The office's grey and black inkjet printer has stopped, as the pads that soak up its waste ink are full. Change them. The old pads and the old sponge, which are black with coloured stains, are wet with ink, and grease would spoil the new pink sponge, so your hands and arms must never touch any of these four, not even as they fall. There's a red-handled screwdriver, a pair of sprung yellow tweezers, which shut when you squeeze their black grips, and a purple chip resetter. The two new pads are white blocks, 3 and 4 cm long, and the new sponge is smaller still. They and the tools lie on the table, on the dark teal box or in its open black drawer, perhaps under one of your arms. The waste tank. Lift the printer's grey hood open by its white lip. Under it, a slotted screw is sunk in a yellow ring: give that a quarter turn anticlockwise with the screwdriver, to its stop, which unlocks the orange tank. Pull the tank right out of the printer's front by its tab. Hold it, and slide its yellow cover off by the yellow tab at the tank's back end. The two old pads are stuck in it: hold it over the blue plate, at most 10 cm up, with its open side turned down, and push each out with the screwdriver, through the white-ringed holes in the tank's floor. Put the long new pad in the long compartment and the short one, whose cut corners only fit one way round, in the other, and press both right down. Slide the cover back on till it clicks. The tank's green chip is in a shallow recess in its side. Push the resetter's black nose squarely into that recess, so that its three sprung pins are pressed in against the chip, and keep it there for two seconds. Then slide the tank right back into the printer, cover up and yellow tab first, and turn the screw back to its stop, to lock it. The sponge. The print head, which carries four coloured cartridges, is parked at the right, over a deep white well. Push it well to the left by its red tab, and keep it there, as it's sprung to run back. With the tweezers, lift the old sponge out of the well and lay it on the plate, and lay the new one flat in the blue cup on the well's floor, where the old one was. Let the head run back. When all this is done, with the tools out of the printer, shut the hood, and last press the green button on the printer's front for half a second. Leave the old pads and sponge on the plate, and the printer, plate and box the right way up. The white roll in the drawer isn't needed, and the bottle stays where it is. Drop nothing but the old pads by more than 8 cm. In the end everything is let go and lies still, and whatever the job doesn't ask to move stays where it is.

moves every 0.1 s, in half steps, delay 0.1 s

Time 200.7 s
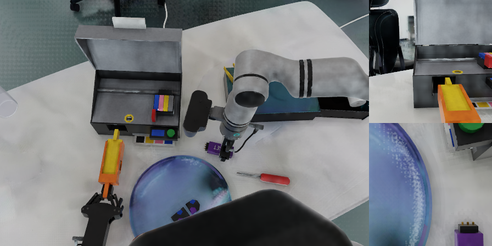C565 R525682311499600498523502597028e575583305 L454669285506528596600500494010e440611168

R502504498 L495506503500498500491
L496502501
hold
L496502499
L496502499
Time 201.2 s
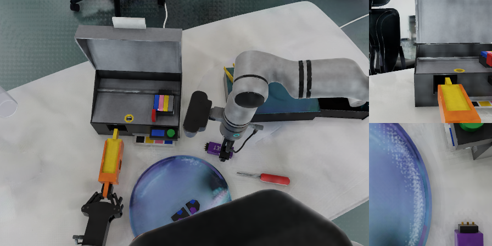C565 R525683311499600498523502597028e575583305 L453670285505528596600500495010e440611169

L496502497
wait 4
L498502508
L499502516
L502500519
L502500519
L502500521
L502498519
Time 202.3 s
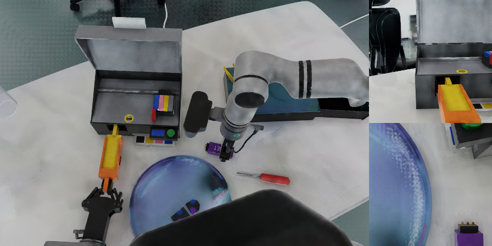C565 R526683311499600498523502597028e575583305 L453670289505528596600500495010e440613171

L502500519
L502500521
L502500523
L502500521
L503500517
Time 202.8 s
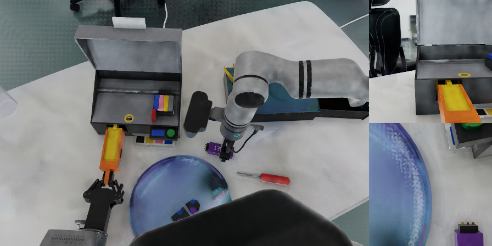C565 R526683311499600498523502597028e575583305 L453670293505528596600500495010e441615173

L503500517
L500500518
L502500521
L502500523
L502500519
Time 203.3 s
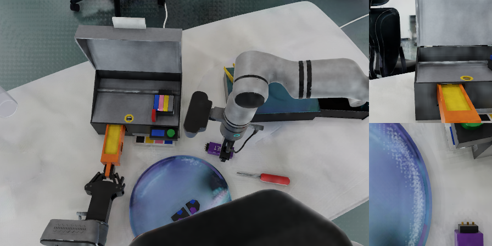C565 R526683311499600498523502597028e575583305 L454670298505528596600501495010e442617176

L501498516
L500498518
L500498522
L502498523
L500498518
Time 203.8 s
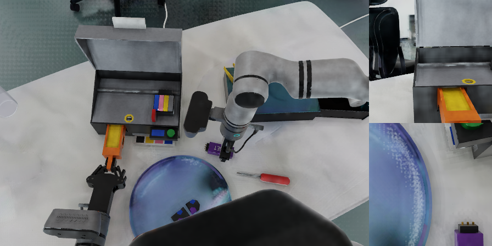C565 R526683311499600498523502597028e575583305 L454671302505528596600501495010e442619179

L500498518
L500498520
L502498521
L502498523
L500498518
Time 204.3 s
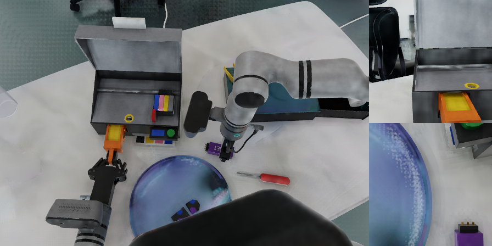C565 R526683311499600498523502597028e575583305 L454671307505528596600501495010e443620183

L500498518
L500498520
L500498520
L500498520
L500498518
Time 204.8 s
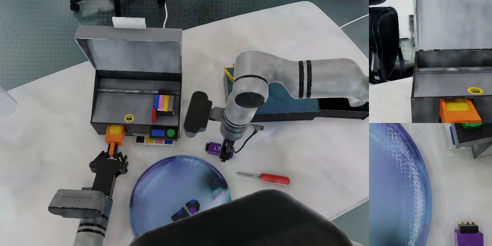C565 R526683311499600498523502597028e575583305 L454671311505528596600500495010e444622186

L501498516
L501498516
L500498518
L501498516
L501498515
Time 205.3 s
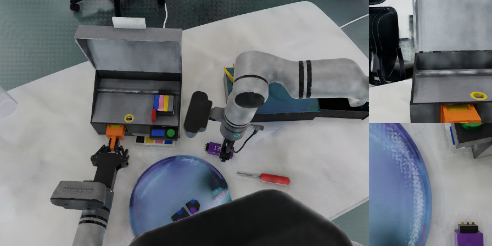C565 R526683311499600498523502597028e575583305 L455671315505528596600500495010e444623189

L499498514
L500498512
L500498510
L500498510
L500498510e490500510
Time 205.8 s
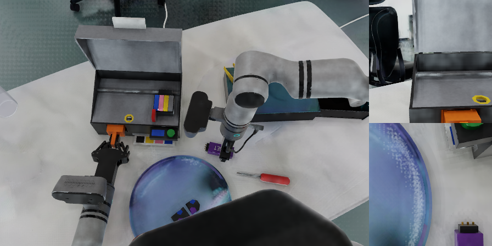C565 R526683311499600498523502597028e575583305 L455671317505528596600500495010e444624192

L500498510e490500510
L500498510
L500498510
L500498510
L500498510
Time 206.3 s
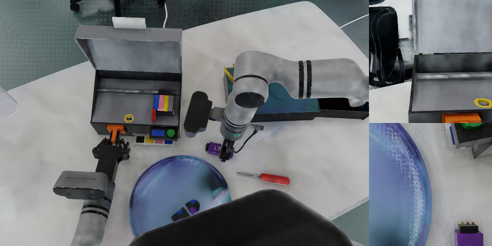C565 R526683311499600498523502597028e575583305 L455671320505528596600500495010e444624194

L500498510
L500498512
L500498508
L499498504
hold
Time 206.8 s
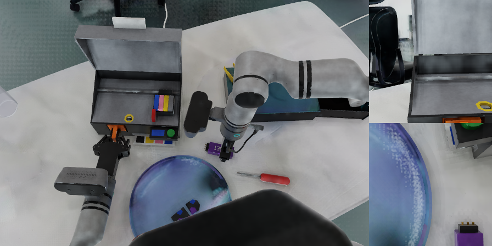C565 R526683311499600498523502597028e575583305 L455671321505528596600500495010e444624195

hold
hold
hold
L499498504
L501498504
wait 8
L500498502500500500519
L500498502500500500519
L502498500500500500515
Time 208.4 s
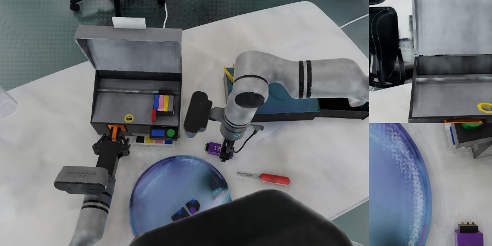C565 R526683311499600498523502597028e575583305 L454670322505528596600501495018e444624195

L504504499
L502504498
L502504498
L504504499
L504504499
L502504498
L503480464
L501456431
L494482446
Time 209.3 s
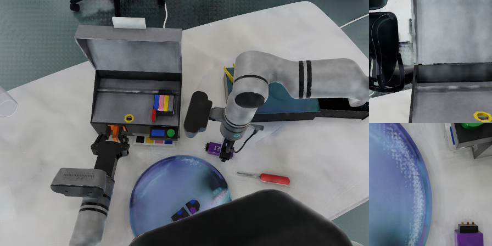C565 R526683311499600498523502597028e575583305 L455664319505526596600500495027e445624192

L494510476
L503508493
L505506495
L505508497
L505508497
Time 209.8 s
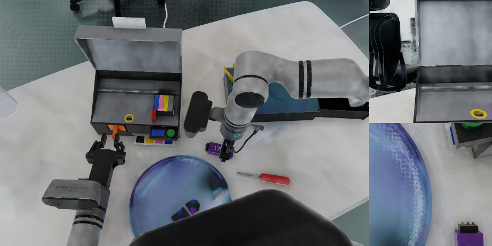C565 R526683311499600498523502597028e575583305 L454663314504527596600500496027e446622186

L505508497
L505506497
L505506497
L503506496
L502504498
L502504498
L502504498
L500504498
L500504498
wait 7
R500500500502500500514
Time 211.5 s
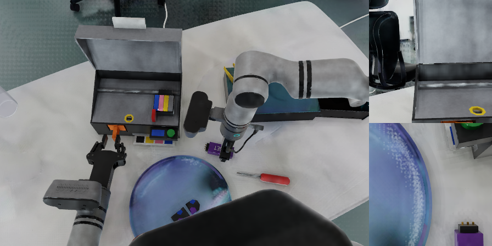C565 R526683311499600498523502597028e575583305 L454664314505528596600501495027e446622185

R500500500500500500509
R500500498500498500506
hold
hold
hold
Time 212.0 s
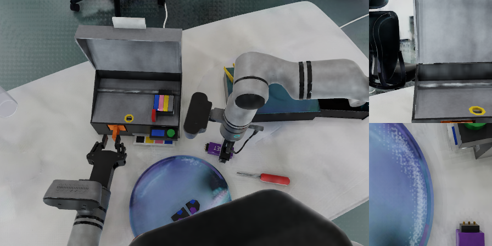C565 R526683310499600498523502597036e576583305 L454664314505528596600501495027e446622185

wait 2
R502474502
R502446502
R506448503499500504500
R512464502498500508500
R529484498497500518500
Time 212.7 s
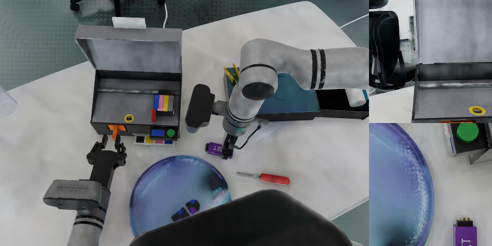C565 R526674310497600498522503598036e580579305 L454664314505528596600501495027e446622185

R540496495495498526500
R558502493496500530500
R559502489497502534500
R566504484497504534500
R565504482499504536500
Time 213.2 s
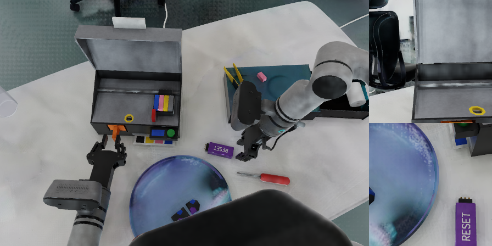C565 R536673308470595495515510598036e605577292 L454664314505528596600501495027e446622185

R565504478501506535500
R568504477504510533500
R565502472503508535500
R563504468503510535500
R556502462503510535500
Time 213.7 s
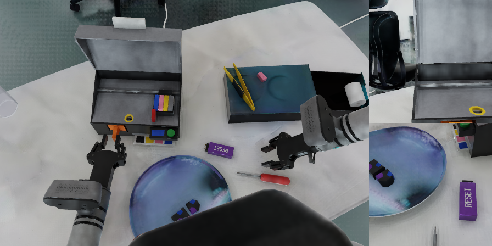C565 R552673303441581499510508599036e622580265 L454664314505528596600501495027e446622185

R553500459505510536500
R546498462508510534500
R537498466506508530500
R527498475504506523500
R512498488502504513500
